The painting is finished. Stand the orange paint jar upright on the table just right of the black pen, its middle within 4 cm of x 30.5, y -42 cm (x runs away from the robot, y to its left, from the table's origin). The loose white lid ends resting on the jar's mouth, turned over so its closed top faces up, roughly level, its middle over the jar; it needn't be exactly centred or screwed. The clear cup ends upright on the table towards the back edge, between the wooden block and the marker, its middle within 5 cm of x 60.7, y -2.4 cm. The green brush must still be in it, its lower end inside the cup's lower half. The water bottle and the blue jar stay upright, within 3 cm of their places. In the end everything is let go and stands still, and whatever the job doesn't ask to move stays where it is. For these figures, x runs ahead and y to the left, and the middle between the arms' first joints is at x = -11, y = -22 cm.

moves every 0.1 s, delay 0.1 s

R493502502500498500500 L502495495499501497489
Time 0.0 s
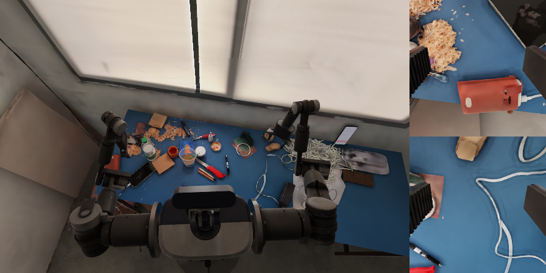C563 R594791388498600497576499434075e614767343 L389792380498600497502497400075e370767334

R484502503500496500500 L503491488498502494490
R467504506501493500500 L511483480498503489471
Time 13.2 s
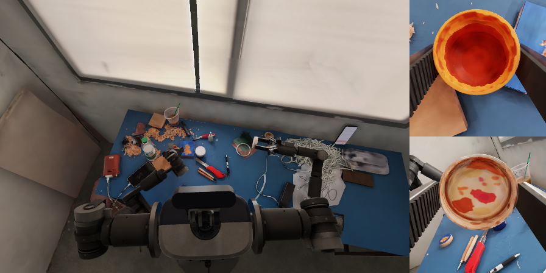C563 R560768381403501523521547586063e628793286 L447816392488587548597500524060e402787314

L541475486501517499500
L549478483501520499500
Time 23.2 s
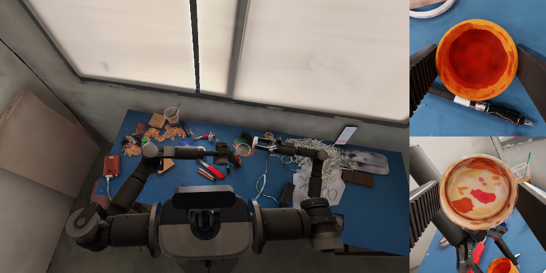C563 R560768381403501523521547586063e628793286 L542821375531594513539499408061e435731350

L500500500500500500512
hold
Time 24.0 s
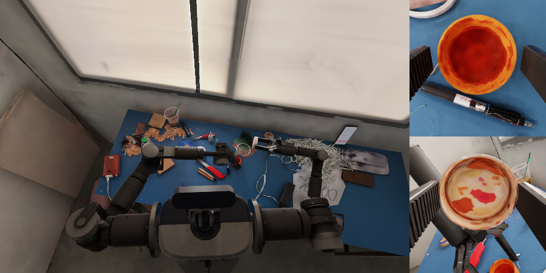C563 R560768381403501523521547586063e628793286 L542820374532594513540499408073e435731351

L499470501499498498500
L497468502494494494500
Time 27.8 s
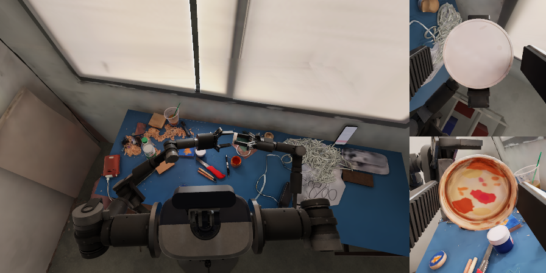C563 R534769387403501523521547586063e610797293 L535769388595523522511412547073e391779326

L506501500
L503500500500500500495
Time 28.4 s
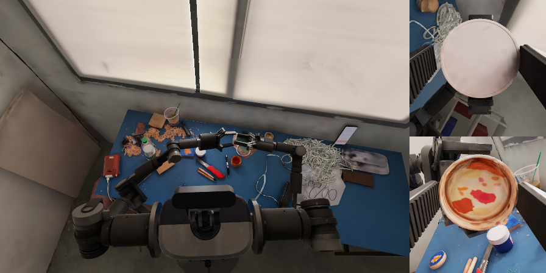C563 R534769387403501524521547586063e610797293 L537770388595523522511412547067e393779326

L500500500500500500490
L500500500500500500490
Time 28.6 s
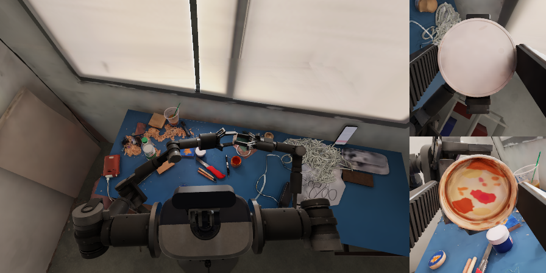C563 R534769388403501524521547585063e610797293 L537770388595523522510412547063e393779326

L500500500500500500495
R500500500500500500514 L500500500500500500495
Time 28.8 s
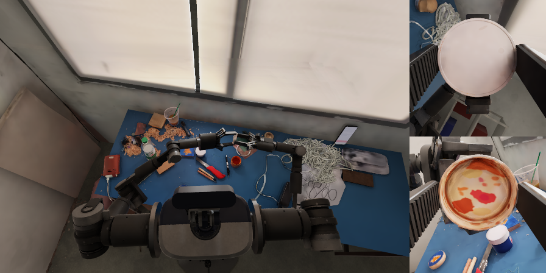C563 R534769388403501524521547585063e610797293 L537770388595523522510412547062e393779326

R500501500500500500512 L500500500500500500495
R500500500500500500510 L500500500500500500505
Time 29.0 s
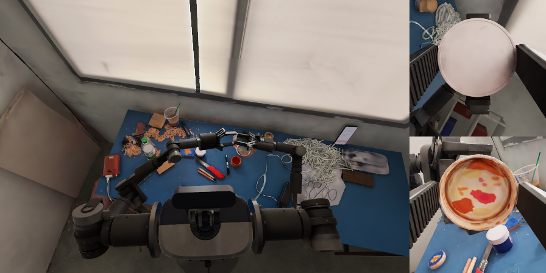C563 R534769388403501524521547585068e610797293 L537770388595523522510412547062e393779326

hold
R506500498
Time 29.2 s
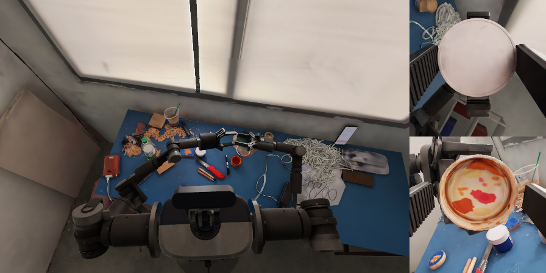C563 R534769388403501524521547585073e610797293 L537770388595523522510412547062e393779326

R511500497
R521501495 L498500501
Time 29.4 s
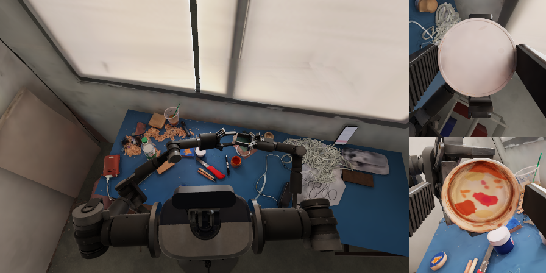C563 R535768387403500523521547586073e611797293 L537770388595523522510412547062e393779326

R531501492 L496500501501500500500
R539502491 L495502500505502503500
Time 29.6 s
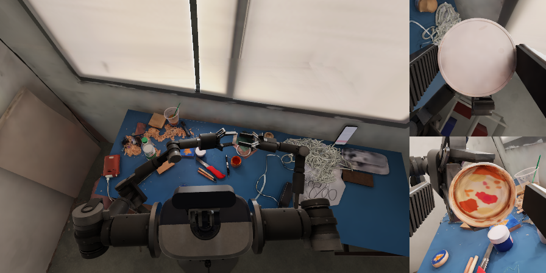C563 R540767386403499523520547586073e613797292 L537770388595523522511412546062e393779326

R542503490 L494505499509504505500
R540502490e513498493 L497506497515506507500
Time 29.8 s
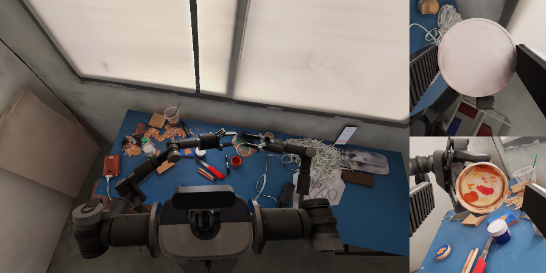C563 R548767384403499523520547586073e617796291 L536770388595524521514410542062e392778327

R537502491e510498495 L499508496519508510500
R526500496 L501509494521509511500
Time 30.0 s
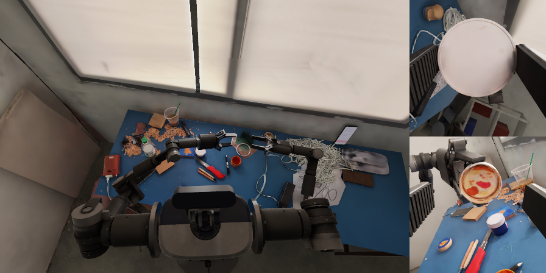C563 R556767382403500523520547586073e621795289 L536772387594528520522407529062e390775330

R516501497 L502509494522509511500e503490511
R507501498 L503509493521510511500e506491510
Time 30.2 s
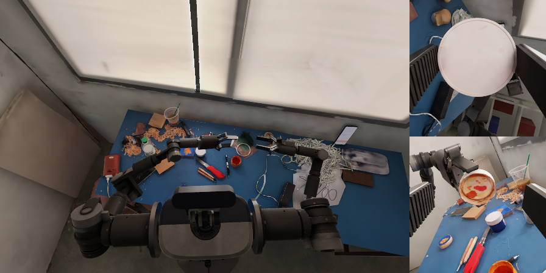C563 R561767381403500523521547586073e622795289 L536775385593533518532406512062e389772333

R502501500 L505507493521510510500
L504508493522510511500
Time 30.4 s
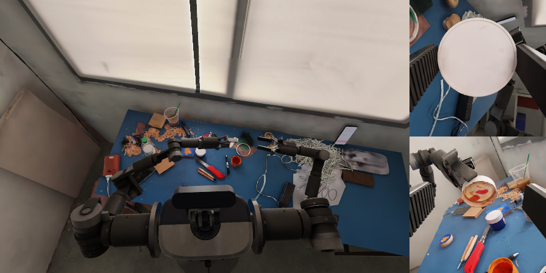C563 R562768381403500523521547586073e623795289 L536777384591539517540409494062e390770335

L503509492522510511500
L503508493522510511500
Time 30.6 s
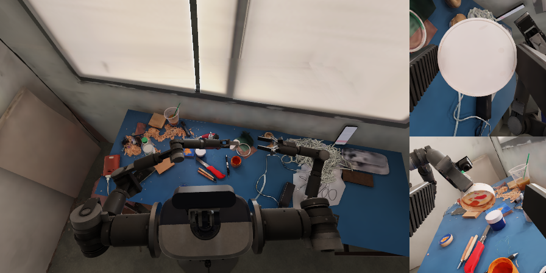C563 R562768381403500523521547586073e623795289 L537779382588544517547415476062e390767338

L503509493522510511500
L504508493522510511500e511495505
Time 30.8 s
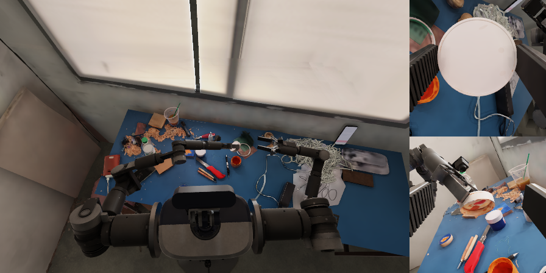C563 R562768381403500524521547586073e623795289 L538781381585549518552425459062e391764340

L504509493521509511500e513497503
L505508490521510511500
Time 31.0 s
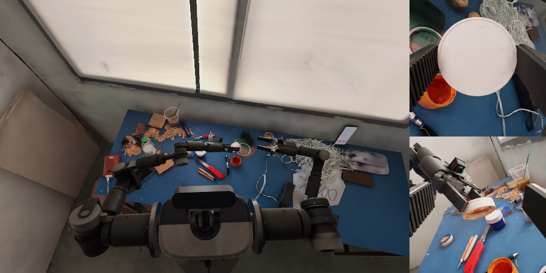C563 R562768381403500524521547586073e623795289 L538783380582553521554438443062e393762342

L504509490522510511500
Re494502501 L504508492522510511500e512495504
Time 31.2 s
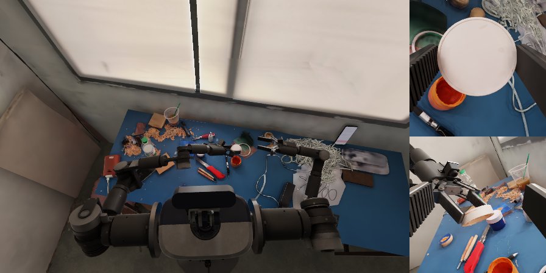C563 R562768381403500524521547586073e623795289 L539785378579557524555454430062e395761343

Re494502502 L504510491521510511500
L505510492519509510500
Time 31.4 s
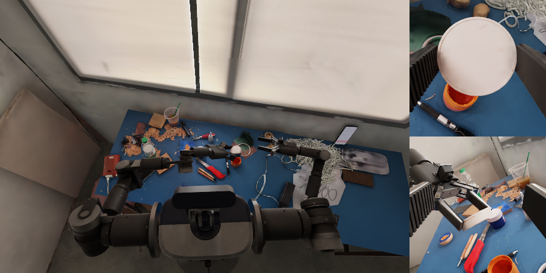C563 R563768380403501523521547586073e623795289 L540788377575560528552471420062e397760344

L504513492518509509500
L503517494513506506500e506507494
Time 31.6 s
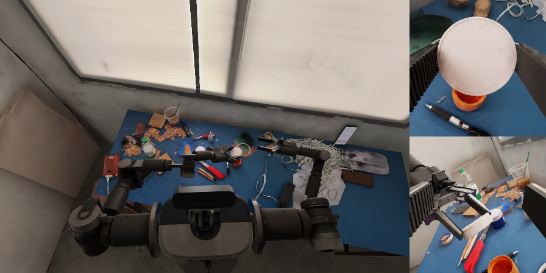C563 R563768380403501523521547586073e623795289 L541790375573561532548487413062e400759345

L501521496507503504500e504514490
L501517497502501502500
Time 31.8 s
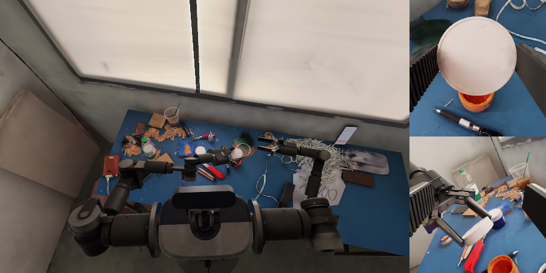C563 R563768380403501523521547586073e623795289 L541793375571561534545498411062e401760344

L500513498
L500506499
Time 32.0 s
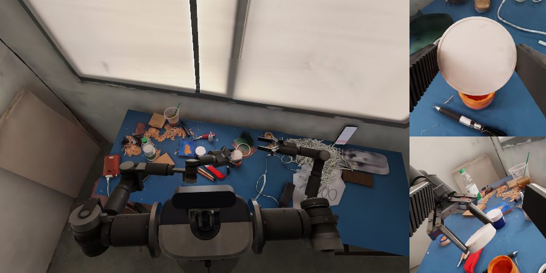C563 R563768380403500523521547586073e622795289 L541796374571562535545499411062e401762343

L500502500
hold
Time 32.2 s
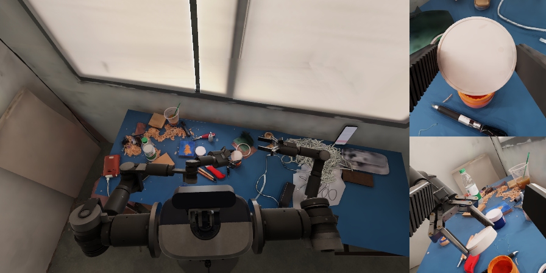C563 R563768380403500523521547586073e622795289 L541797374570562535545499411062e401762342

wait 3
L500504500
L500508500
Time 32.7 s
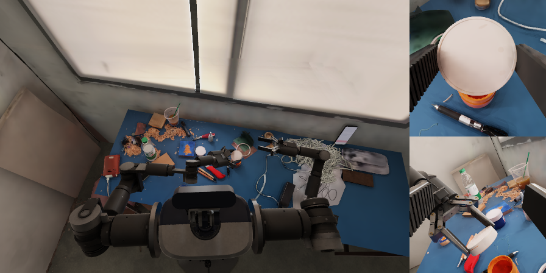C563 R563768380403500523521547586073e622795289 L541797374570562535545499411062e401762342

L499516500
L499523500
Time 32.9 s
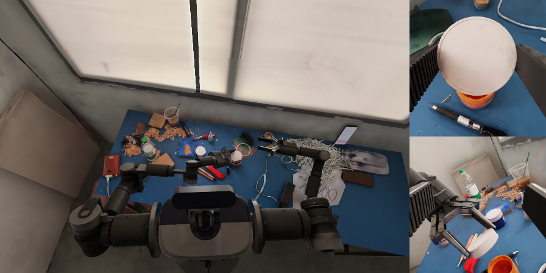C563 R563768380403500523521547586073e622795289 L542799374571561535545499410062e401763341

L499526500
L499526500e498517485
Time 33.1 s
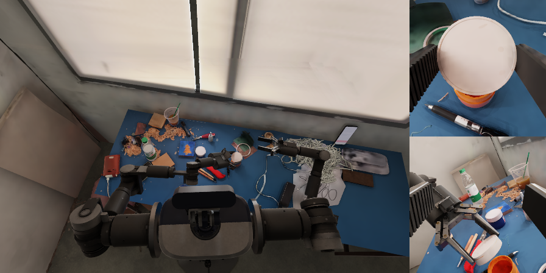C563 R563768380403500523521547586073e622795289 L542804374571561535544499410062e401766340

L499520500e499515486
L500517498
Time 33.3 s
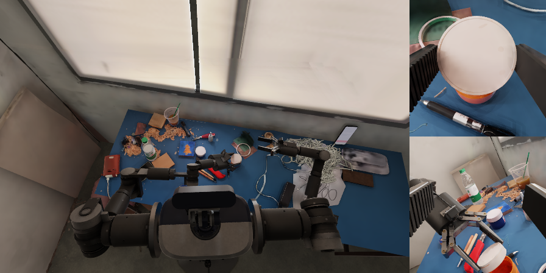C563 R563768380403500523521547586073e622795289 L541809374570562535544500410062e401769337

L503510500
L505505502
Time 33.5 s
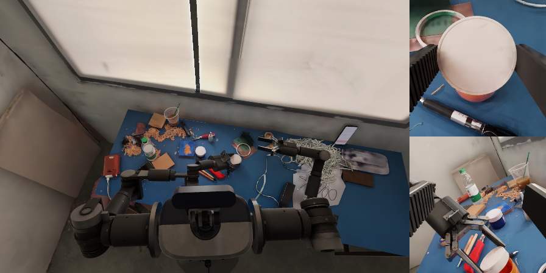C563 R563768380403500523521547586073e622795289 L541812374570562535545499411062e401770335

L505503503
L507501503500501501500
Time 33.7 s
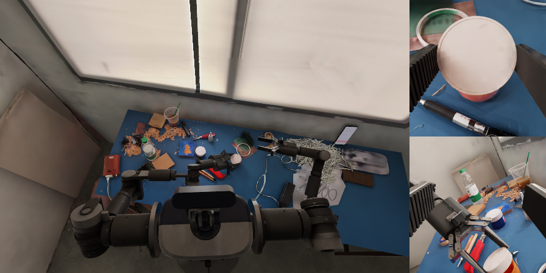C563 R563768380403500523521547586073e622795289 L542813375570562535545499411062e402770335

L506502502498501505500
L505501502496500508500
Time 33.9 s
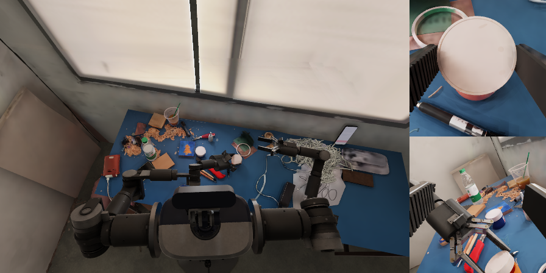C563 R563768380403500523521547586073e622795289 L543814375569564534544499410062e404769336

L506499502496500511500
L506500502495500513500
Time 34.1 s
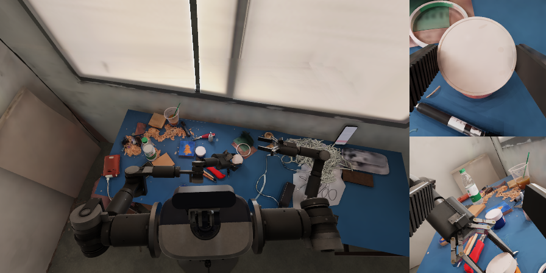C563 R563768380403500523521547586073e622795289 L544815375565570531545498411062e408765340

L506499503495501513500
L506498502495501512500
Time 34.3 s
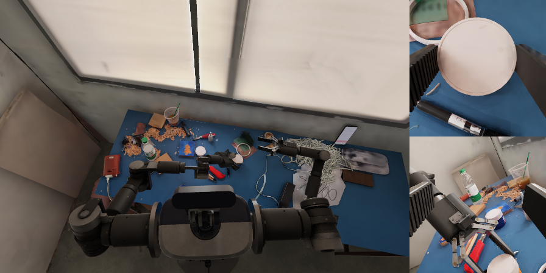C563 R563768380403500523521547586073e622795289 L545816376557577527545499410062e415758344

L505499503496500510500
L505500502497500507500
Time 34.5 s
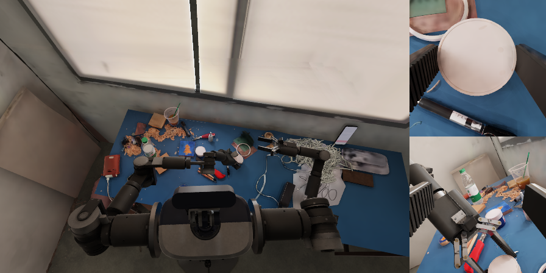C563 R563768380403500523521547586073e622795289 L545817376550583524544499410062e421752346

L505499500499500504500
L503500500e505487505
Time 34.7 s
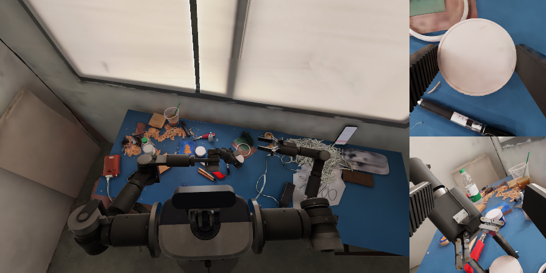C563 R563768380403500523521547586073e622795289 L546817376546586522545499410062e426749347

Le500490505
L498500503
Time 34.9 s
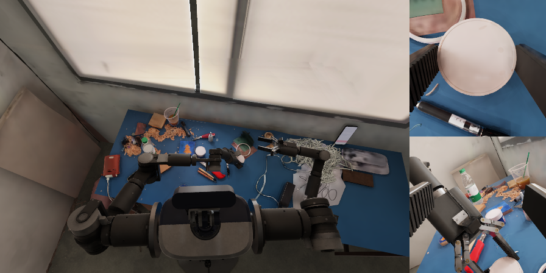C563 R563768380403500523521547586073e622795289 L547817376546586522544499410063e427747347

hold
hold
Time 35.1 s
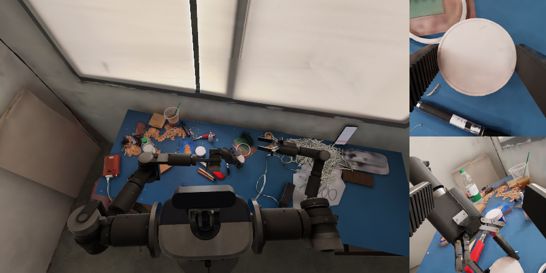C563 R563768380403500523521547586073e622795289 L547817376546586522544500410063e427746348

L500500500500500500514
L500500500500500500513
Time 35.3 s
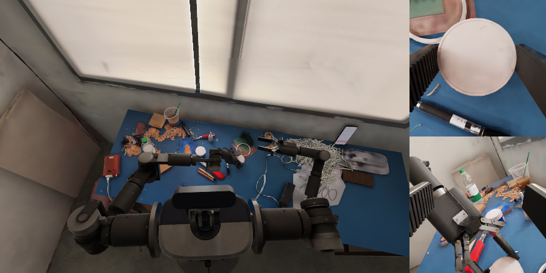C563 R563768380403500523521547586073e622795289 L547817376546586522544500410063e427746348

L500500500500500500510
hold
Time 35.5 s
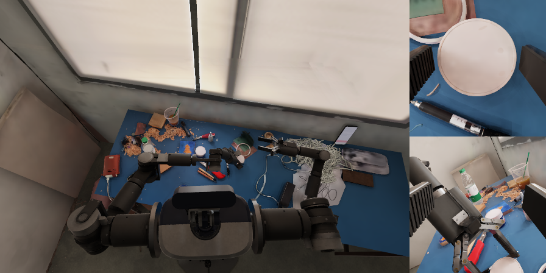C563 R563768380403500523521547586073e622795289 L547817376546586522544500410072e427746348

Le499492504
L500499500e499490505
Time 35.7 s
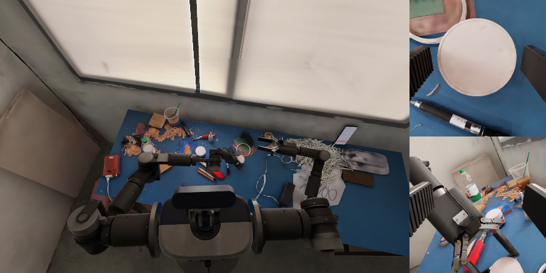C563 R563768380403500523521547586073e622795289 L547817376545586522544500410073e427746348

L497495501
L497493498
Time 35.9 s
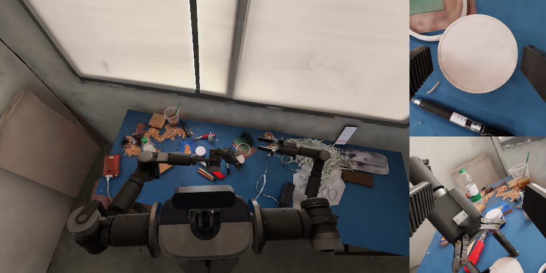C563 R563768380403500523521547586073e622795289 L546817376545587522544500410073e427744349

L492485496
L487478494
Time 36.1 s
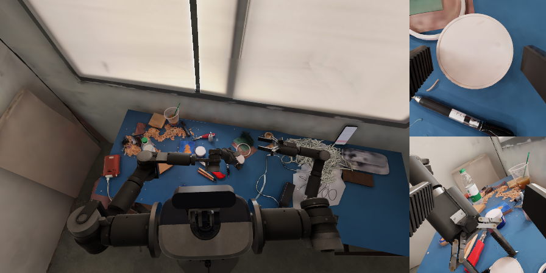C563 R563768380403500523521547586073e622795289 L545815375545587522544500410073e426744349

L483470492
L479464491
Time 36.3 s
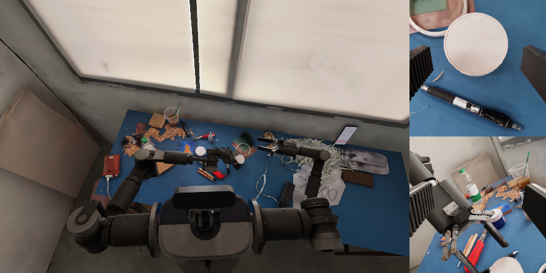C563 R563768380403500523521547586073e622795289 L542810374545587522544500410073e423742351

L479464491
L480466491
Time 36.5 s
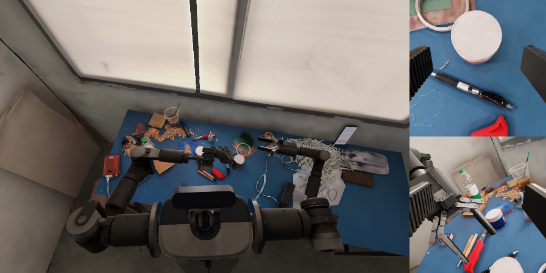C563 R563768380403500523521547586073e622795289 L537802372545587522544500410073e419739353

L486476493
L492485495
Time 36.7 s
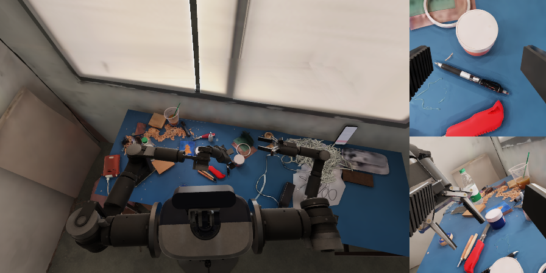C563 R563768380403500523521547586073e622795289 L534796370545586522544500410073e415737355

L496494497
L499499498e498492503
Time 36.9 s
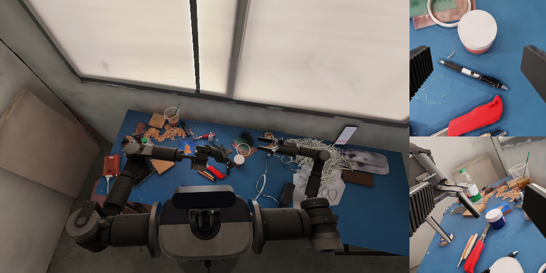C563 R563768380403500523521547586073e622795289 L532793369545586522544500410073e414736355

L500501498e499492503
hold
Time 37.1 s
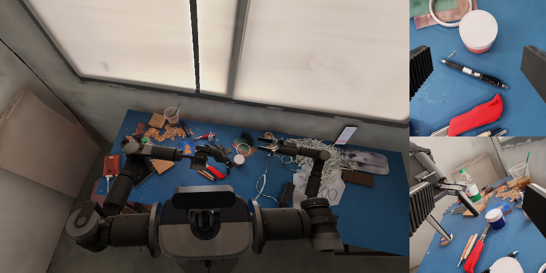C563 R563768380403500523521547586073e622795289 L532793369545586522544500410073e414735356

hold
L499501498
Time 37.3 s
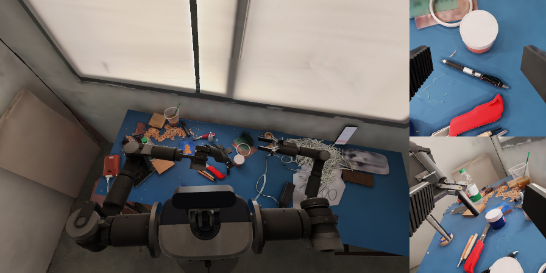C563 R563768380403500523521547586073e622795289 L532793369545586522544500410073e414734356

hold
hold
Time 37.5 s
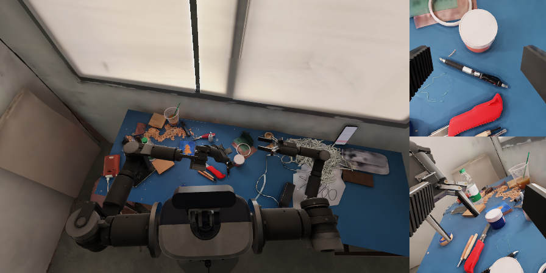C563 R563768380403500523521547586073e622795289 L532793369545587522544500410073e414734356

hold
hold
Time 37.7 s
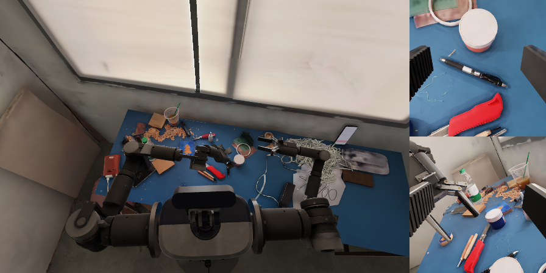C563 R563768380403500523521547586073e622795289 L531793369545587522544500410073e414734356

hold
hold
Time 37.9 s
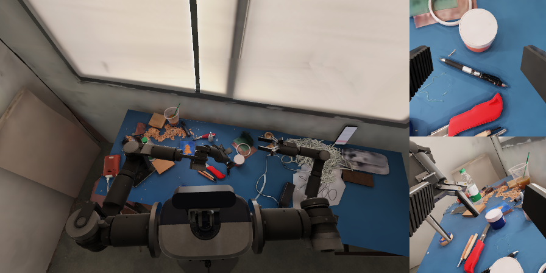C563 R563768380403500523521547586073e622795289 L531793369545587522544500410073e414734356

hold
hold
